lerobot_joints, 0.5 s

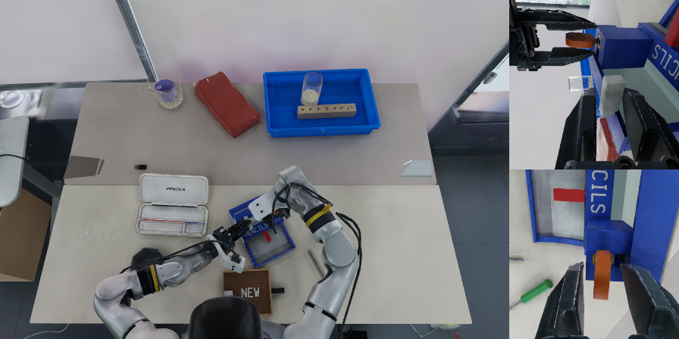R joints -92 -50 77 29 14 -1 89, 330 -128 125, -8 12 -99, 89 45 -2, 26. L joints -56 54 -75 -24 22 16 2, 294 -44 121, 54 -82 -21, -15 15 -98, 18. Camera 36 -45 1039, 42 -3 -91, -7 -100 0
{"right_j1.pos": -91.7, "right_j2.pos": -50.4, "right_j3.pos": 77.1, "right_j4.pos": 29.4, "right_j5.pos": 13.9, "right_j6.pos": -0.6, "right_j7.pos": 89.5, "right_grip.pos": 32, "left_j1.pos": -56.3, "left_j2.pos": 53.7, "left_j3.pos": -75.3, "left_j4.pos": -23.7, "left_j5.pos": 22.4, "left_j6.pos": 15.6, "left_j7.pos": 2.3, "left_grip.pos": 22}

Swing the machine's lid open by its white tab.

{"right_j1.pos": -106.9, "right_j2.pos": -60.5, "right_j3.pos": 90.6, "right_j4.pos": 21.8, "right_j5.pos": 24.7, "right_j6.pos": 6.5, "right_j7.pos": 87.8, "right_grip.pos": 32, "left_j1.pos": -51.6, "left_j2.pos": 53.3, "left_j3.pos": -58.7, "left_j4.pos": -21.7, "left_j5.pos": -16.8, "left_j6.pos": 11.6, "left_j7.pos": -3.4, "left_grip.pos": 20}
